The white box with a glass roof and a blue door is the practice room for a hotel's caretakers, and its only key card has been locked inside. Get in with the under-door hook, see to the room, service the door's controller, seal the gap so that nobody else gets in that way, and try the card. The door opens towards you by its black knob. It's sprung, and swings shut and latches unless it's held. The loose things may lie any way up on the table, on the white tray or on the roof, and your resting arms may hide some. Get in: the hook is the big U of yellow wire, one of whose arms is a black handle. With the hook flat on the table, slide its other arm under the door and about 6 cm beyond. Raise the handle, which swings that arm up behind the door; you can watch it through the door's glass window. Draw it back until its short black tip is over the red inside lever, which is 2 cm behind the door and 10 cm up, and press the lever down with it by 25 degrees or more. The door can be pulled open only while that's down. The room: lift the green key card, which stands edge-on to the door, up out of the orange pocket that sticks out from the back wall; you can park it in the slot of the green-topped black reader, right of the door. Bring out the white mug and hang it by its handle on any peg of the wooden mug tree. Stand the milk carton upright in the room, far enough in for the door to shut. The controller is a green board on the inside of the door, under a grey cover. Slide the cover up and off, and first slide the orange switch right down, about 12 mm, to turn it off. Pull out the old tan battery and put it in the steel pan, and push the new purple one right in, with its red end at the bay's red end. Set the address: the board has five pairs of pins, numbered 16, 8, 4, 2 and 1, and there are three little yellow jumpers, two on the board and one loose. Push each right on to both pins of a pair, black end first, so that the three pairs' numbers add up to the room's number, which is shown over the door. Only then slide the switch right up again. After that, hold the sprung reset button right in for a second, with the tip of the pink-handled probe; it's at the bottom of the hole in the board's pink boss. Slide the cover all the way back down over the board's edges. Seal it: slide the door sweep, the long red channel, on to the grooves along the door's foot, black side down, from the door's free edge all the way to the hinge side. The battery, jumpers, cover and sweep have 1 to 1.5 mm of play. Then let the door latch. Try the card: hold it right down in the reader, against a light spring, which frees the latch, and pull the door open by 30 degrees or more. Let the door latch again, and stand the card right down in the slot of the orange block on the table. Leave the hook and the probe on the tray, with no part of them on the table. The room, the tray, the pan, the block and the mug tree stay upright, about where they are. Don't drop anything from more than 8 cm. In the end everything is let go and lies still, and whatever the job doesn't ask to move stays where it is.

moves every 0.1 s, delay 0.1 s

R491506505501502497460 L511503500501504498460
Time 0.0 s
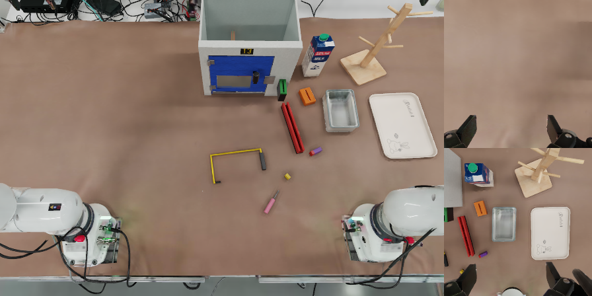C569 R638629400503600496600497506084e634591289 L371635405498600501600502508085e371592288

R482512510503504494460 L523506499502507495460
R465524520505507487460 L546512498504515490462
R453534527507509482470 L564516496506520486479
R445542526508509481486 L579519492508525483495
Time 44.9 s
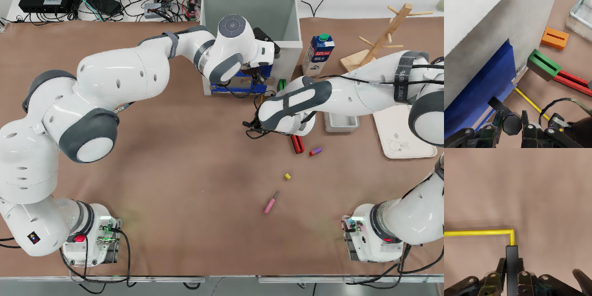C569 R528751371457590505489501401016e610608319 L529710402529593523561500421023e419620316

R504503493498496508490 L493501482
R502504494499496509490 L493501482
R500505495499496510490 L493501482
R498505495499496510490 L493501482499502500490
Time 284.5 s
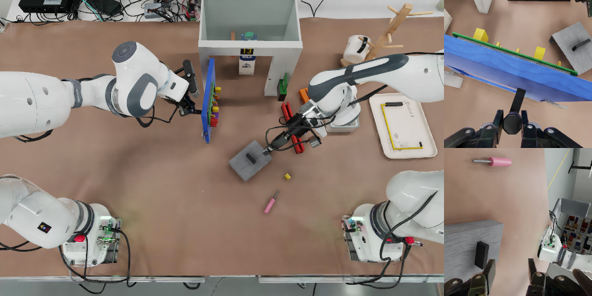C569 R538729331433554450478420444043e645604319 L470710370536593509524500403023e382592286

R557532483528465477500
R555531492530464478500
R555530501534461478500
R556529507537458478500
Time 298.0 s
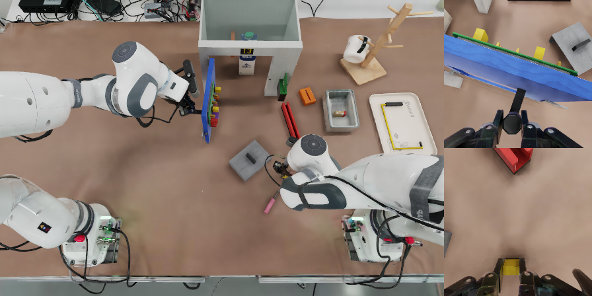C569 R560758318500600500590500457021e602597269 L470710370536593509524500403023e382592286

R503486499
R499482495
R496482492498503501490
R495482492498504501490
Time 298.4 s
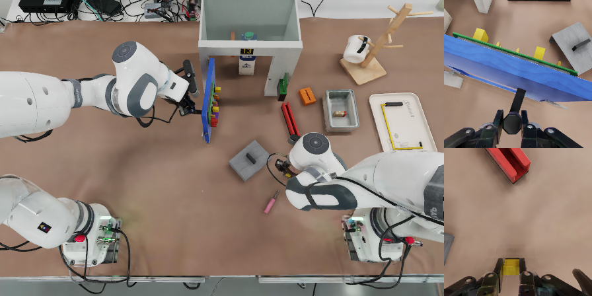C569 R562754319500600501591500458021e606596268 L470710370536593509524500403023e382592286

R494483494498504501490
R494482497499504501490
R490481498497507502490e507502471
R487479499496510503490e505503471
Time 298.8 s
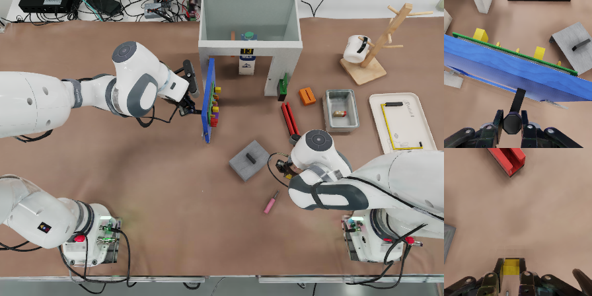C569 R561751317499600497590500457020e610594266 L470710370536593509524500403023e382592286

R476477498491517505490
R465475498487522508490
R453475495481530511490
R445476491476535514490
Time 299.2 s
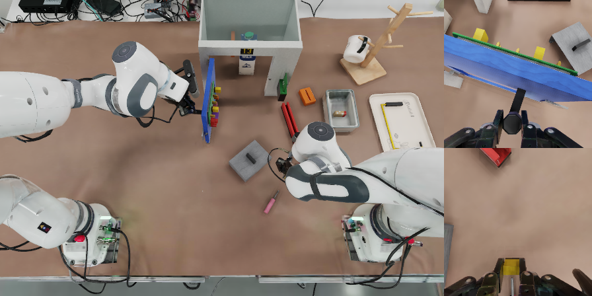C569 R559748315494599487582497443020e612594267 L470710370536593509524500403023e382592286

R440476490472538515490
R437476490468540517490
R435473497465541518490
R434470503464542518490
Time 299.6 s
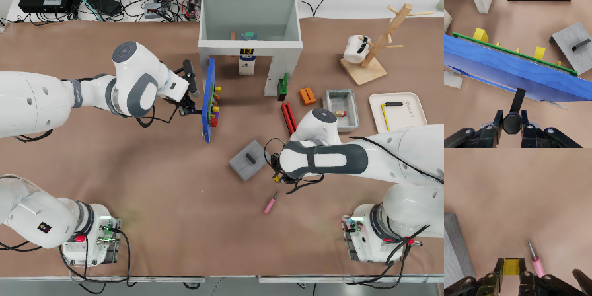C569 R547744312476592471558490420020e615593276 L470710370536593509524500403023e382592286

R434465512462542518490
R434461518462542518490
R436456527461541518490
R439454533462540517490
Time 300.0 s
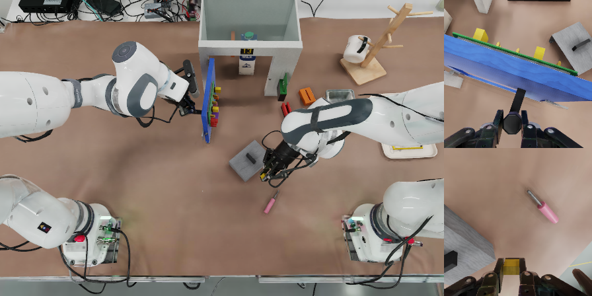C569 R533737314448574458526467409020e621594296 L470710370536593509524500403023e382592286

R444453542461539517490
R448453549462538517490e531523556
R454454557461537517490e533527555
R459454564461537518490
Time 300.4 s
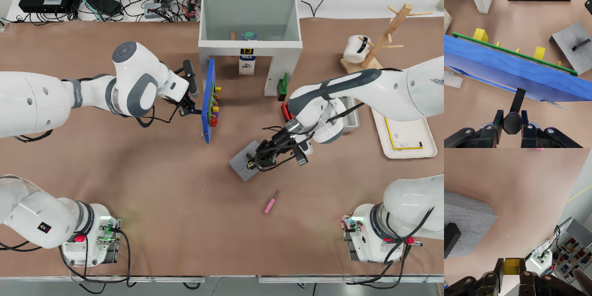C569 R519726325421547462497435424020e630600313 L470710370536593509524500403023e382592286

R466455573460536519490
R472457579461536520490
R477458585461535520490
R481459588462535519490
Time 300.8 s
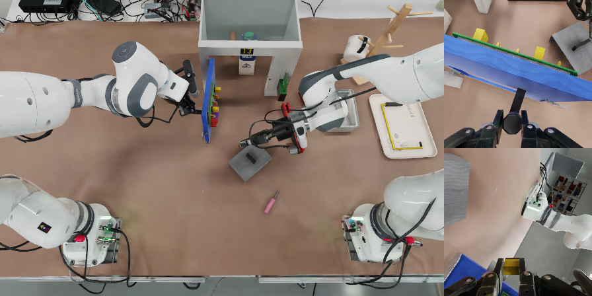C569 R513717341406525477488413452020e638607324 L470710370536593509524500403023e382592286

R483463582466531518490
R484466575470527516490e521528525
R480472559477520513490e511524521
R475477546483515510490
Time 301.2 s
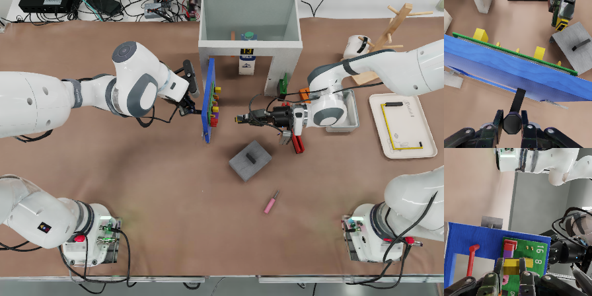C569 R510710364400506504494401489020e646616333 L470710370536593509524500403023e382592286

R471481533489510507490
R467485523493507504490
R468489517496504502490
R469490514497503501490
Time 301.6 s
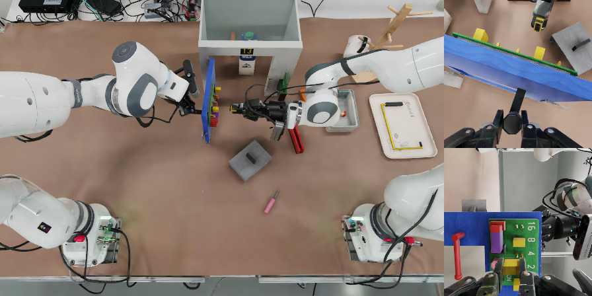C569 R504707369400501510499400497020e646621338 L470710370536593509524500403023e382592286

R475492514498503501490
R480493515499503501490
R486494515499503501490
R490495515499504501490
